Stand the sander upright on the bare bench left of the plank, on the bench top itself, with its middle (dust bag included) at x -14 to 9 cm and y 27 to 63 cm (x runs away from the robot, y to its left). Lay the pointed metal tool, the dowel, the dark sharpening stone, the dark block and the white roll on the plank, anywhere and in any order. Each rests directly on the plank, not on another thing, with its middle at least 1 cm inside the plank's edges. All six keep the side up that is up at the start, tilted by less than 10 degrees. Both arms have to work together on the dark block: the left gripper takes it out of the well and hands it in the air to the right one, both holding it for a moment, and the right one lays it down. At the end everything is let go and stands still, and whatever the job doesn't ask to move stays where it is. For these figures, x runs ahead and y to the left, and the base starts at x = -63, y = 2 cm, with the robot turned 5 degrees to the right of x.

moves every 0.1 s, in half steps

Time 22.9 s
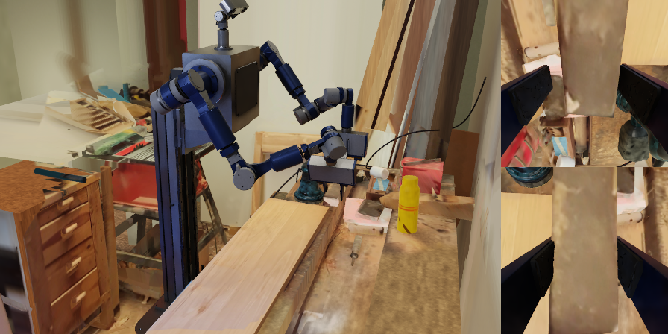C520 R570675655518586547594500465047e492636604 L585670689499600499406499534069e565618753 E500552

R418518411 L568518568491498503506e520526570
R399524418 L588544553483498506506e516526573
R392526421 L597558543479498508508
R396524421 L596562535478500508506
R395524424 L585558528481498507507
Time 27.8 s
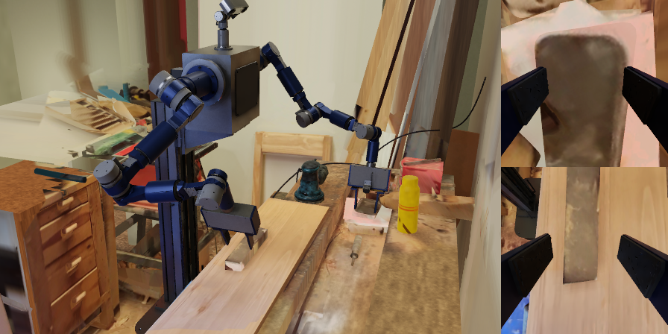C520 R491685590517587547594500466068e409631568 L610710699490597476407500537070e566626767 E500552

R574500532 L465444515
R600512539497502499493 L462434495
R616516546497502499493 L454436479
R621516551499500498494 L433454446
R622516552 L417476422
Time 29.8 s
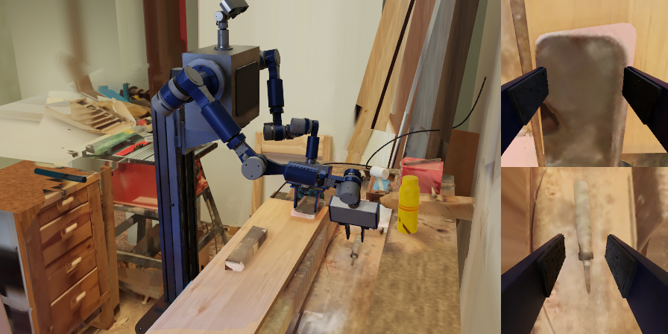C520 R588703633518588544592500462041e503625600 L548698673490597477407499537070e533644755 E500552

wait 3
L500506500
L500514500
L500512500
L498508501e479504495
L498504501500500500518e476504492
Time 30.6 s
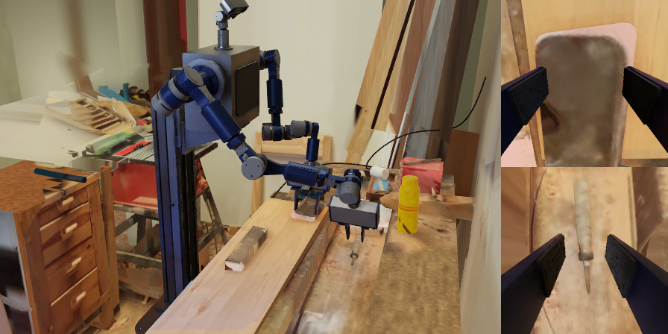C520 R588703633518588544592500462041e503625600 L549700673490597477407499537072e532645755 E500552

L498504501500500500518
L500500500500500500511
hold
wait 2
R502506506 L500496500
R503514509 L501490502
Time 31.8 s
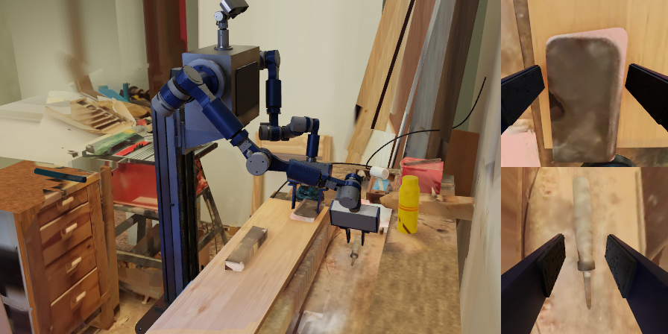C520 R589709637517588543593500463041e506622604 L549696674490597477407499537087e529645753 E500552

R504518511 L501478504
R503518509 L502478506
R503516509 L502478506
R504516511 L503482503
R504518511 L503486503
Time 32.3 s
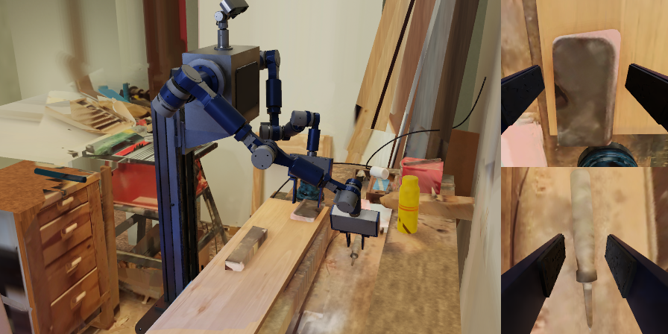C520 R590714639518588543593500463041e511617607 L550691676491597477407500537087e529645752 E500552

R504518511 L501488504e488498492
R504516511 L501488502e490514485
R505514509 L499490503
R505518507 L501494502
R502510506500498500460 L500494500
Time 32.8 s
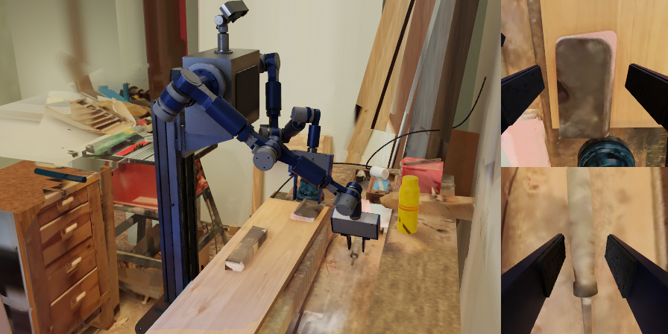C520 R591717641518588543593499463041e513616609 L550688676491597477407500537087e528646750 E500552

R501508502500498500460
R501502502500500500482
R501502502502500499487
R500502500500500500487
R499502498500500500487
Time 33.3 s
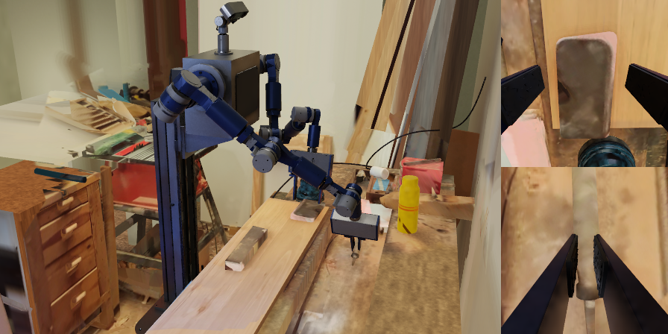C520 R591718642518588544593499463014e513618609 L550688676491597477407500537087e529647749 E500552

hold
hold
R500480500 L507484506
R497462497 L512466510500498500500
R492452473500502500490 L543470531497488499500
R471470485e452560475 L537490525497490499500
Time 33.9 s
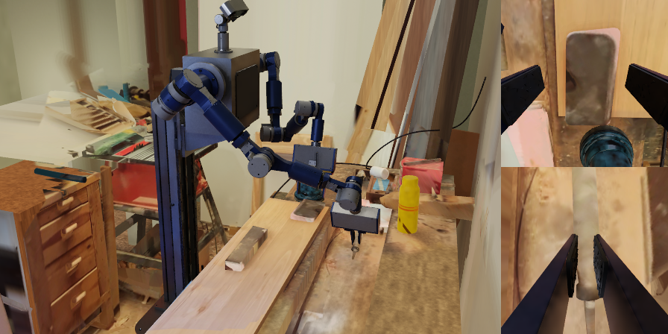C520 R590711639518588544593499463014e506625606 L555683680492597476405500533087e531645751 E500552

R462460471 L547498536498490501500
R438458442 L579498558496482501500
R419470415 L603502577497474499500
R414476410 L606502578497474497500
R414474412 L606502580495474498500
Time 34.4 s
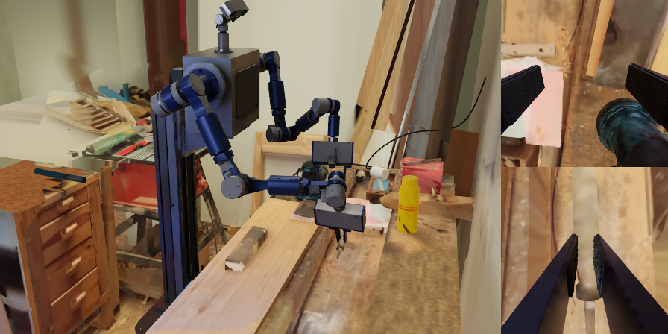C520 R573701623518588544593499464014e488639592 L577684696497596472401501514087e537647760 E500552

R408474419 L605502583496474500500
R404472425 L602502586496474500500
R398472431 L599500589496474500500
R395472436e412516458 L594502593496474500500
R392474444e407512462 L588502600495474498500
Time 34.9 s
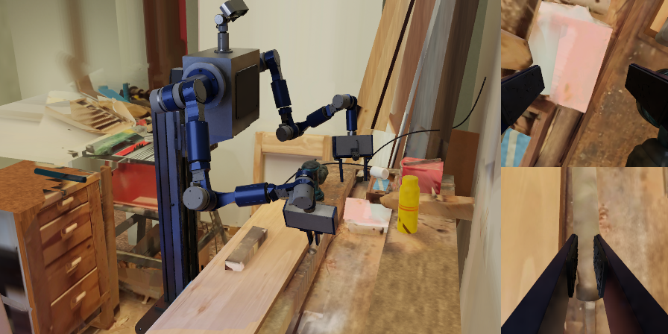C520 R550694606518588544593499463014e467644579 L601684717504595468400501492087e544647771 E500552

R390474449 L585500603495474498500
R389476454 L578500608496474500494
R392476457 L573500612496472500494
R417504467 L566502616496474500495
R440532475 L561502618496474500500
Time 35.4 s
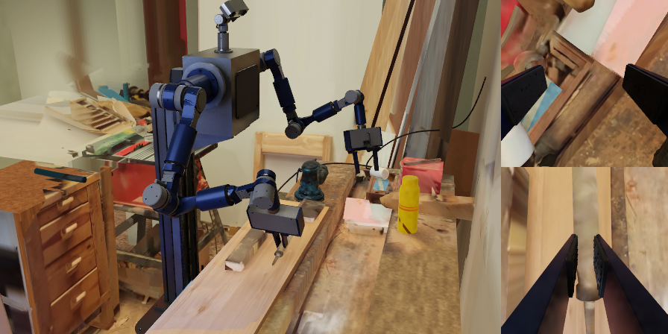C520 R522691594518588543593499463014e442644570 L622685749514593466406501466081e550646787 E500552

R467540487 L555500620496474500495
R487538494 L554500621496474500495e512488566
R497522499 L554502623496474500494e513484568
R497506499 L553502625497474499500
L546500607497478497500
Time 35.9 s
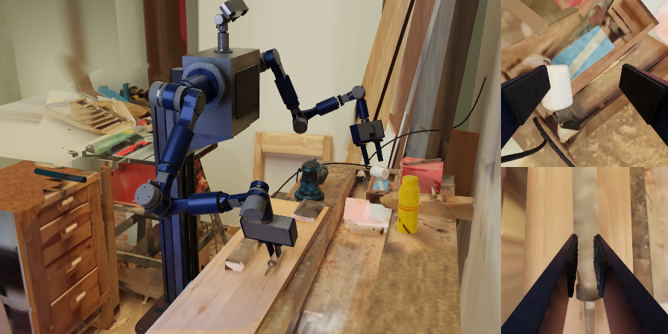C520 R518697593518589543593500462014e436644572 L635686777521592466416500446074e553643800 E500552

L540498590497482499500
L529510553498488501500
L521518522499494498500
L508514505
hold
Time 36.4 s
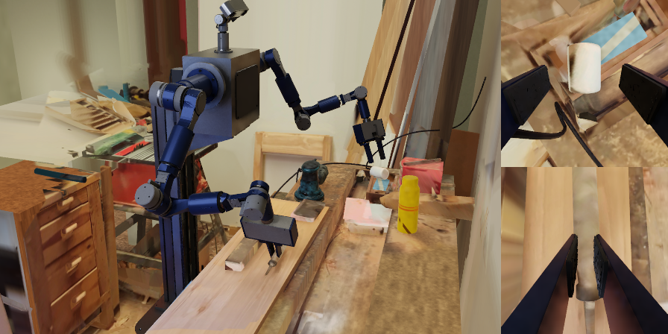C520 R518697593518588543593500462014e437644572 L642688790525591467421500438074e555640805 E500552

hold
hold
R500506500
R502512499
R502512499
R500508500
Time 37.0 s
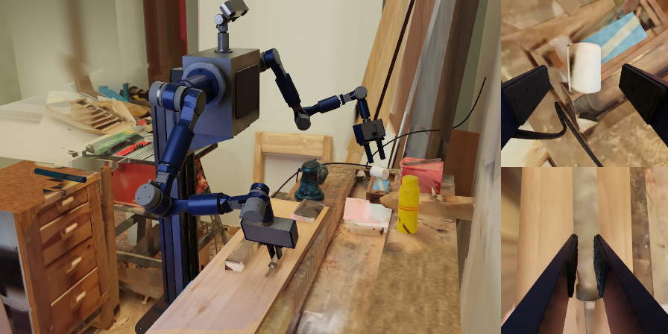C520 R519699593518589543593499463014e437645572 L642688790525591467421500438074e555640805 E500552

R500504500500498500526
R500502500500498500526
R498500501500500500514
hold
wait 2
R498488494 L504520499
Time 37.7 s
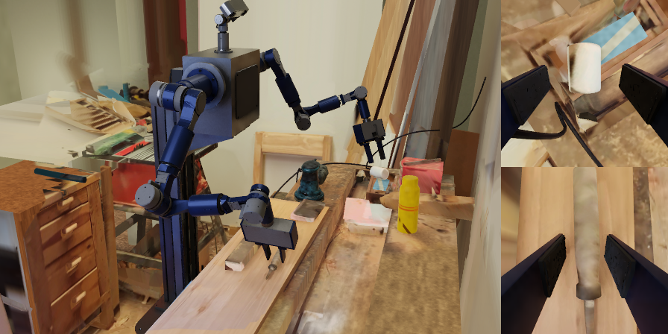C520 R518699593518588543593499464040e436644572 L642689790526591467421500438074e555640805 E500552

R496476489 L507540495
R493460481 L511550489
R489450476 L515554482
R492460479 L511542485
R494472485 L508528488
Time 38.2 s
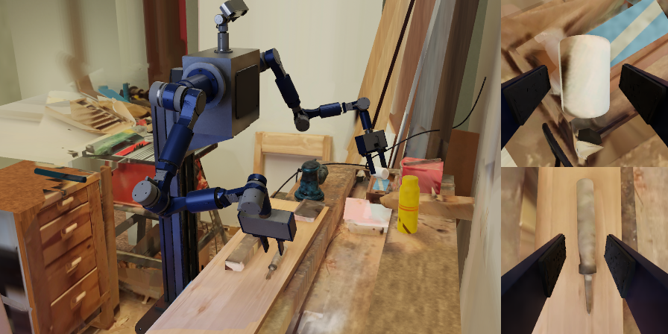C520 R516690589518588544593499464040e436642568 L645701787525591467421500439074e555641803 E500552

R497486493 L506514493500498500460
R499496498 L501504497498498501460
L500500500500500500460
L500500500500500500460
L500500500500500500460
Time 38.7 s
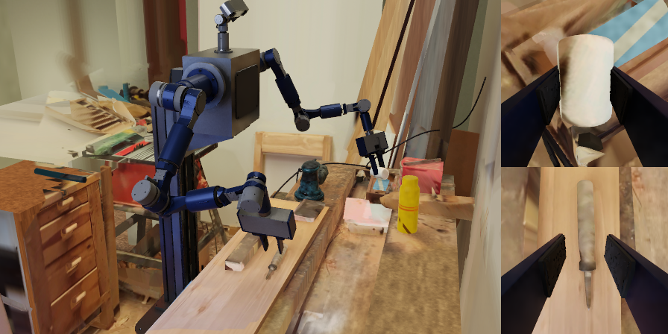C520 R516689588518588543593499464040e436641568 L645702786526591467421500438041e555641803 E500552

L500500500500500500460
L500478500
L500456500
L493436486500504500490
L481424473
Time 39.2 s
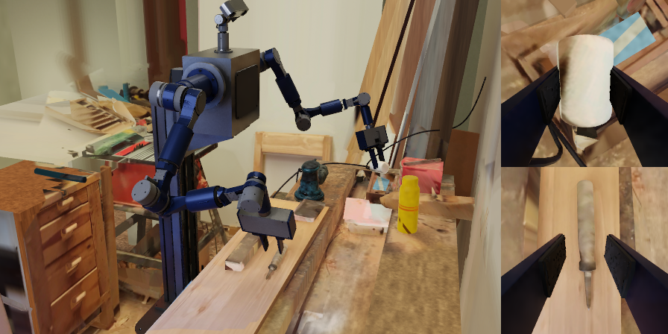C520 R516689588518588543593499464040e436641568 L644692785525591467421499439041e555641802 E500552

L457446441500512500490
L435474413500520500490
L422490401500522500490
L422494399500522500490
L420498395501522502490
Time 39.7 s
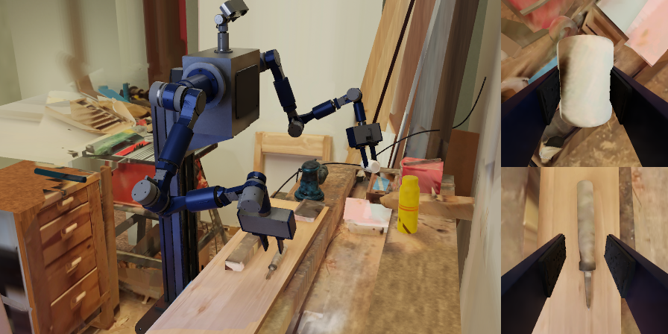C520 R516689588518588543593499464040e436641568 L629686764520591463412500452041e549646795 E500552

L420496395500522500490e466522472
L421496397498522501490e469518475
L421496397499524503490
L420494395500524500490
L421494397500522500490
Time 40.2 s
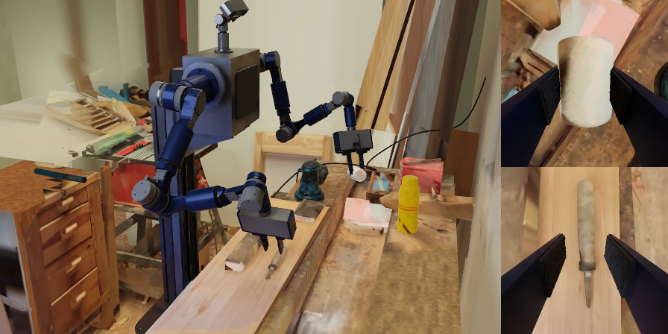C520 R516689588518588543593499464040e436641568 L606684734510591459403499474041e541651784 E500552

L421496397500522500490
L423494396500522500490
L423492396500522500490
L421494397500522500490
L414494402500522500490
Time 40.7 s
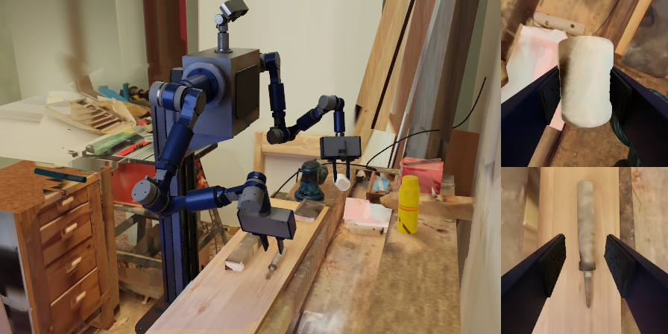C520 R516689588518588543593499464040e436641568 L588683709503591458400500492041e535652773 E500552

L409494406500524500490e482498464
L396494428498524501490e473504478
L384496447500522500490
L376498476500520500490
L373498496500518500490
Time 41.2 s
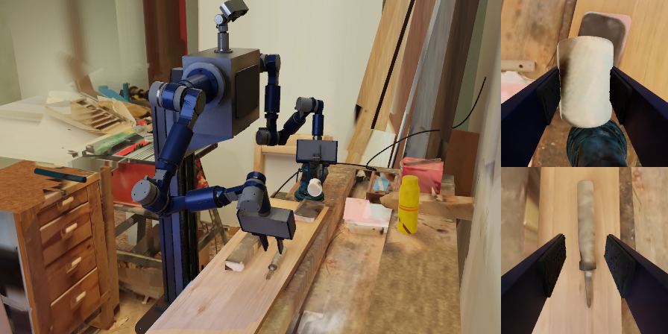C520 R516689588518588543593499463040e436641568 L559681692494591458401500513041e526654767 E500552

L371502514501516502490
L374502522501516502490
L398524519500512500490
L425546515500508500490
L459550511e444508532
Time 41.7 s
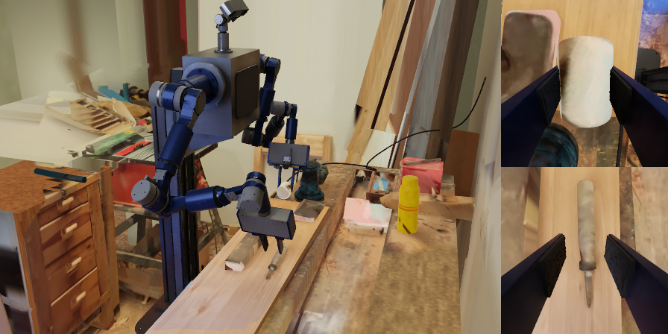C520 R516689588518588543593499463040e436641568 L530688696489591459403500525041e510659776 E500552

L484544504e452502516
L496522500
L498506501
hold
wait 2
L500508500
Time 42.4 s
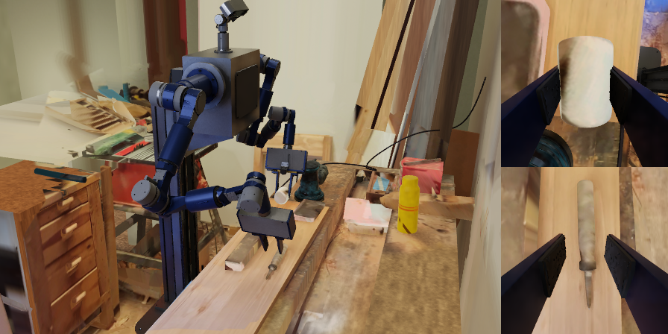C520 R516689588518588543593499463040e436641568 L529692696489591459403499525041e504659778 E500552

L500516500
L498514501
L500508500e478496491
L500504500500502500528e474496486
L498502501500500500528
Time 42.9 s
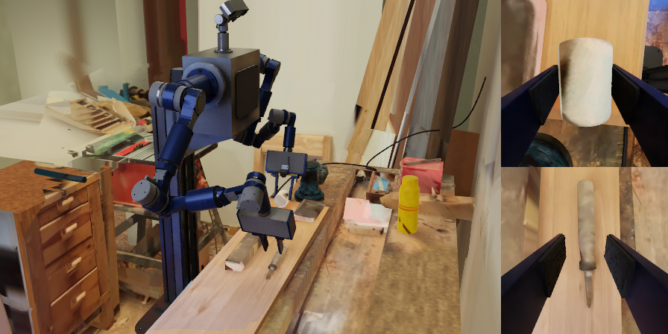C520 R516689588518588543593499463040e436641568 L529695696489591459403500526048e501659778 E500552

L500500500500500500520
hold
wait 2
L500480506
L503460514
L513436517500494500500
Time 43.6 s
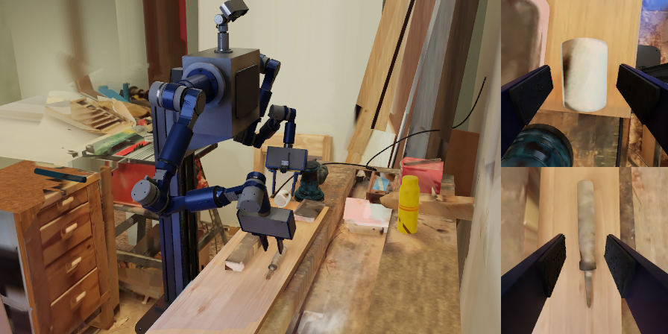C520 R516689588518588543593499463040e436641568 L529689699489591460403499525068e501659775 E500552

L522420519500490500500e507488444
L552446502501470502500e498484439
L578478481503450503500
L600504465503436501491
L614520455503426501491
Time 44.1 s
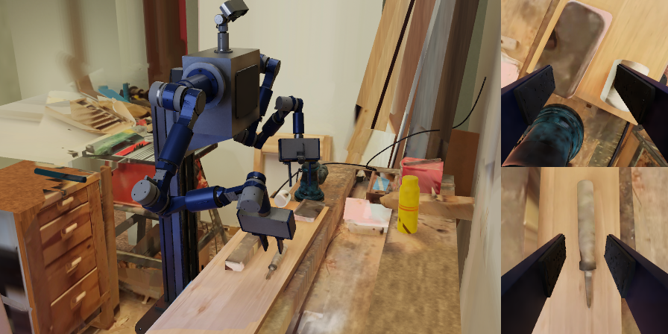C520 R516689588518588543593499463040e436641568 L548682695505592461401498483062e503654761 E500552

L616526456505424502491
L615524455505424502493
L617522454503424501491
L617522454503424501493
Re502498499 L569510472503458501492e530472459
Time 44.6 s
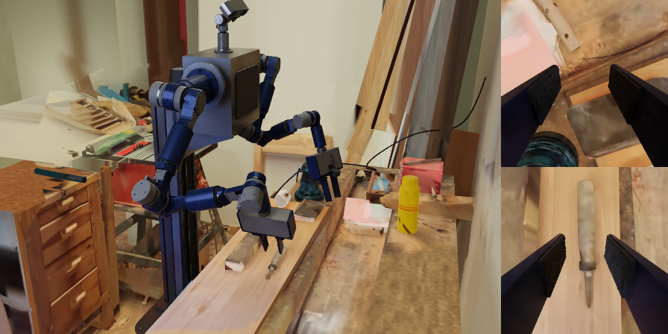C520 R516689588518588543593499463040e436641568 L577689684525593475434498425049e507646744 E500552

L569508472502458499494
Re502498499 L551510483503466501500e534478477
Re502500499 L517496489499492498500e526498501
Re502500499 Le522510518
Re502498499 Le523510517
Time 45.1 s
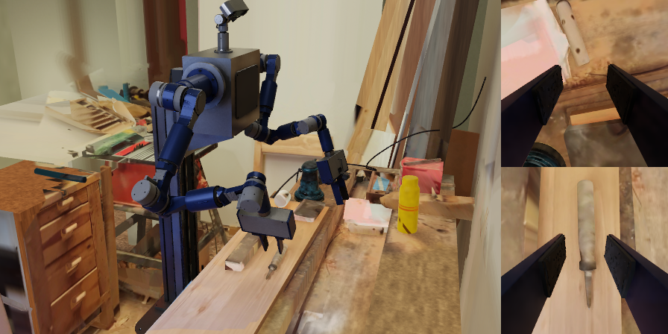C520 R516689588518588543593499463040e436641568 L585691681529594481448499415045e514643741 E500552

L551510483503468501500
Re502500499 L551510483503468501495e543468471
Re502500499 L519494489499492498495e532492501
L534520489501478502500
L567544479503458503500
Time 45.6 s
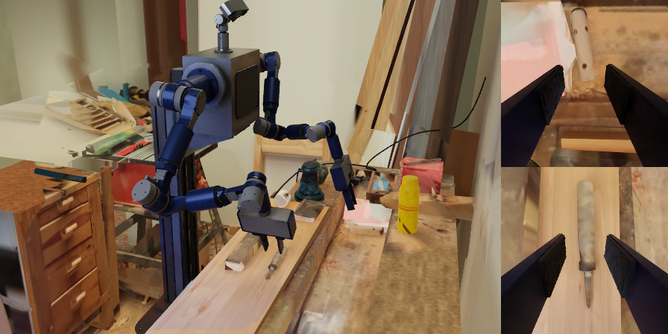C520 R516689588518588543593499464040e436641568 L595696678531595490471500404042e523639738 E500552

L551538481502472499500
L525532493499492498500
L509522501
L506506504
L504500505
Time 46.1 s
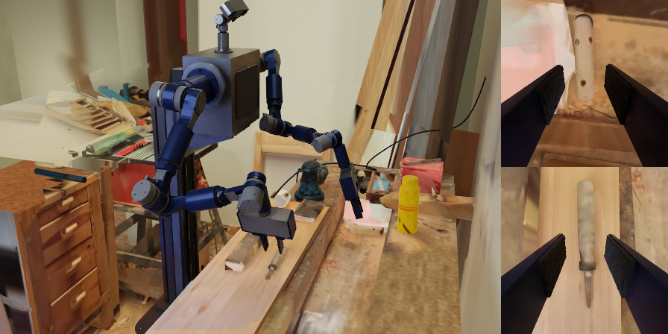C520 R516689588518588543593499464040e436641568 L600702676532594493478500403042e528634735 E500552

L503498503
L503500503
L504500505
L503498503
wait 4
L512520498
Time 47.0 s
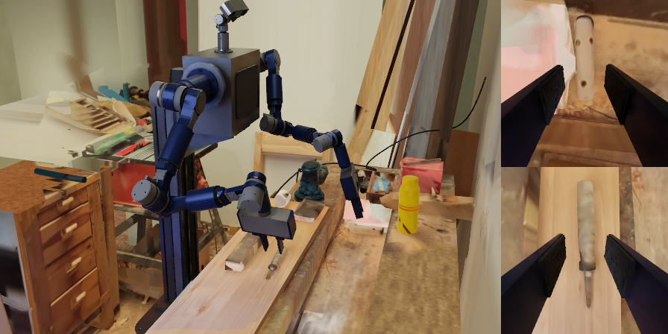C520 R516689588518588543593499464040e436641568 L600702676532594493478500402042e529634736 E500552

L523540493
L528554494
L528562494
L523548498
L516530498
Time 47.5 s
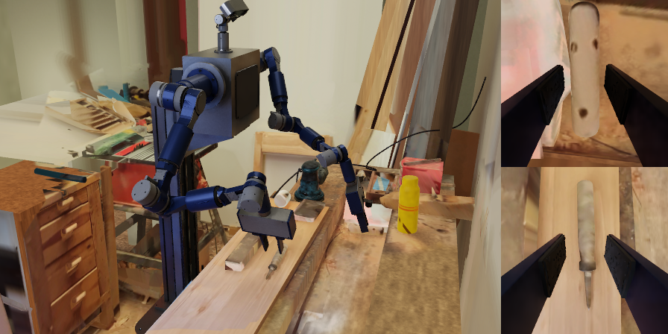C520 R516689588518588543593499464040e436641568 L606715675532594493478500402042e537630736 E500552

L509514497500500500460
L504504499500500500460
L502500499499500498479
L500500500500500500479
L500500500500500500479
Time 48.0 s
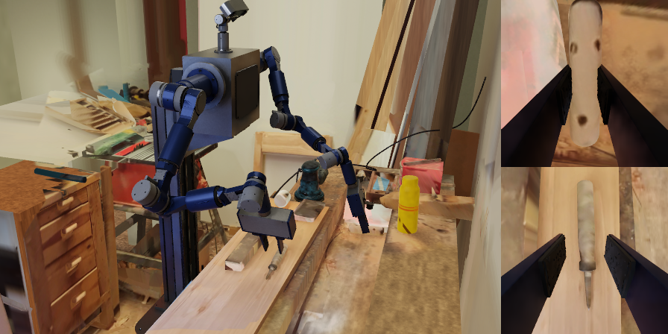C520 R516689588518588543593499464040e436641568 L607717674532594493479500402022e539629735 E500552

hold
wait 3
L500478500
L500456500
L498434501
L496420500500502500490
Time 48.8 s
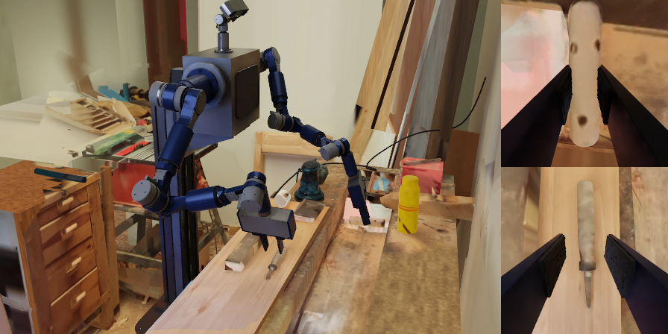C520 R516689588518588543593499464040e436641568 L607707675533594493479500402022e535631736 E500552

L469418497500516500490
L441420496501530502490
L403442498501546502490
L381460495500560500490
L366472497501564502490
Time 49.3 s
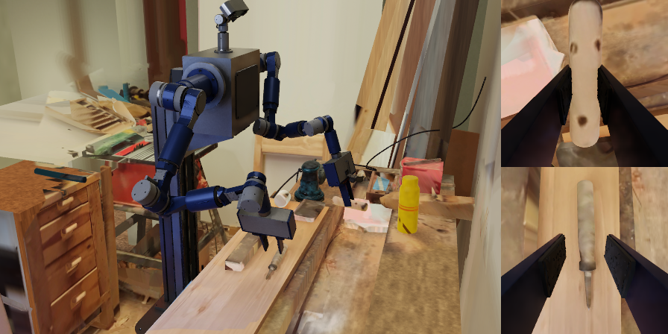C520 R516689588518588543593499464040e436641568 L586689673528594481441501419022e521640738 E500552

L368468496501564502490
L370466495501564502490
L370466495499564503490
L371466497499566503490
L373466496500566500490
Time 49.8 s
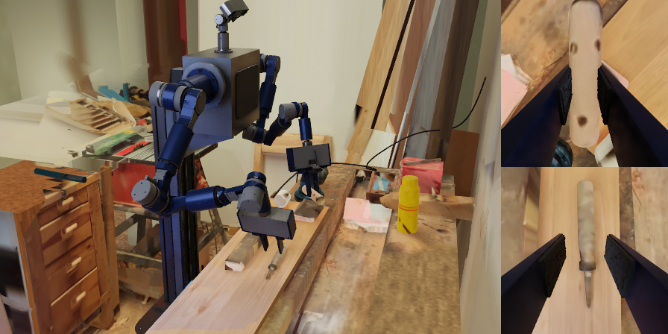C520 R516689588518588543593499464040e436641568 L552679671510594468405500468022e511646744 E500552

L372464495500566500490e467500497
L372464495501564502490e464494490
L383484495501556502490
Re502498499 L440500499500530500490e496506508
L445508501500528500490
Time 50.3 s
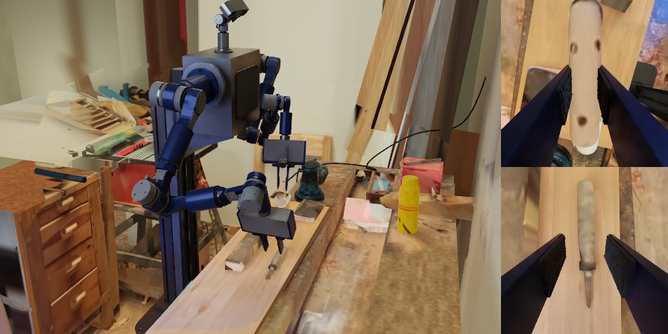C520 R516689588518588543593499464040e436641568 L525675670494594467401499515022e506647745 E500552

L452538499500526500490
L468566499500516500490
L488574502e467516532
L496572501e460512525
L498558501
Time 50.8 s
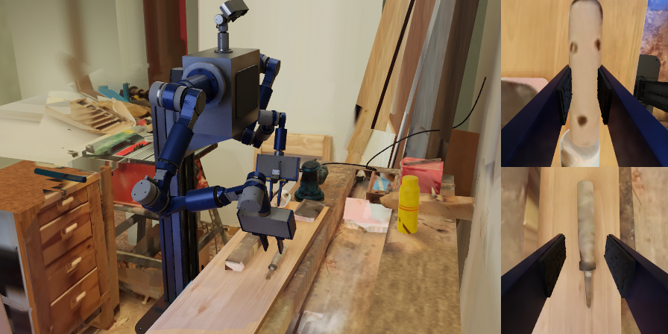C520 R516689588518588543593499464040e436641568 L520691670491594468403499525022e501651752 E500552

L498544501
L499524503
L499506503e482496498
L500500500e483494494
hold
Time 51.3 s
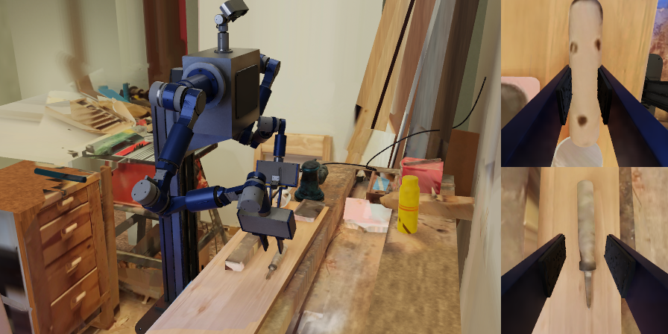C520 R516689588518588543593499464040e436641568 L519695670491594468403499525022e498651754 E500552

hold
hold
L500506500
L500514500
L500512500
L500508500e471492492
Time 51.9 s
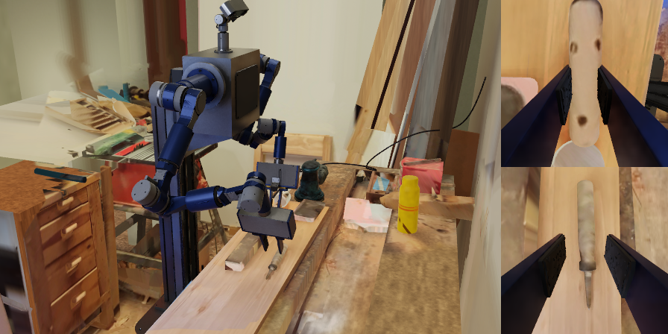C520 R516689588518588543593499464040e436641568 L520697670491594468403500525022e498652754 E500552

L500504500500500500524e465488487
L497502499501498502524
L500500500501500502513
hold
hold
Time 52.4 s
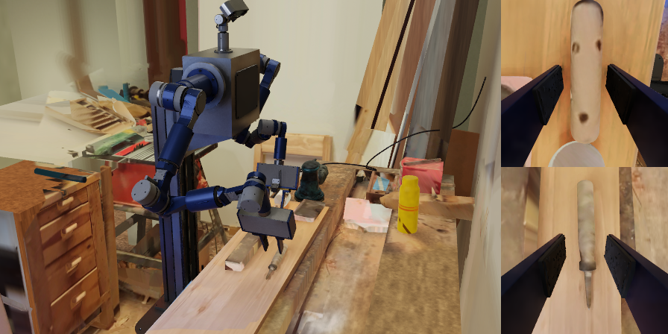C520 R516689588518588543593499464040e436641568 L520698670491594468403499525045e494650753 E500552

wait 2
L501478508
L504458516
L514436525
Re502498499 L511456517e500494489
L504486505e497496497
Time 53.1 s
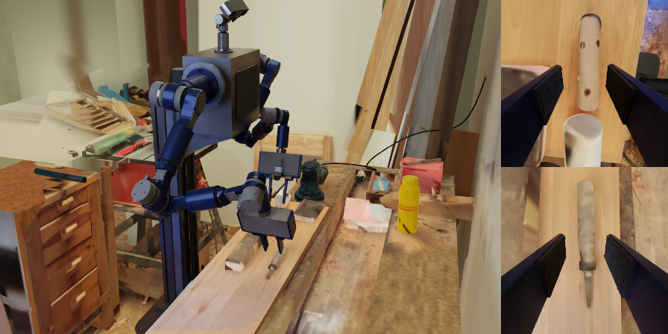C520 R516689588518588543593499464040e436641568 L522688674491594468403499525045e494649751 E500552

hold
hold
hold
hold
hold
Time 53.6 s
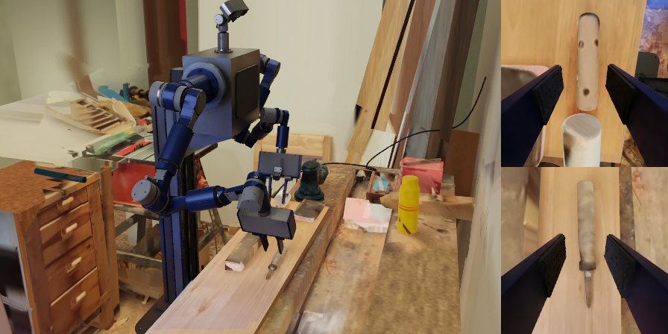C520 R516689588518588543593499464040e436641567 L522688674490594468403499525045e494649751 E500552

hold
hold
hold
hold
hold
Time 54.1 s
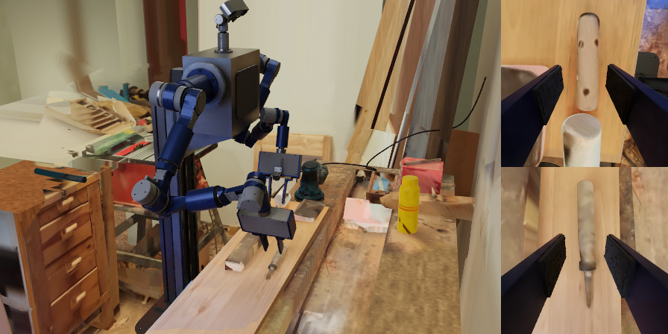C520 R516689588518588543593499464040e436641567 L521688674490594468403499525045e494649751 E500552

hold
hold
hold
hold
hold
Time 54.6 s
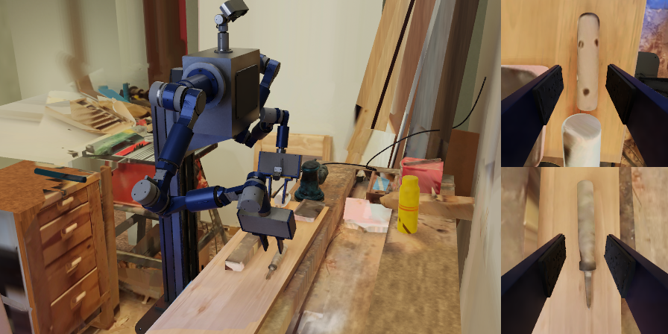C520 R516689588518588543593499464040e436641567 L521688674490594468403499525045e494649751 E500552

done
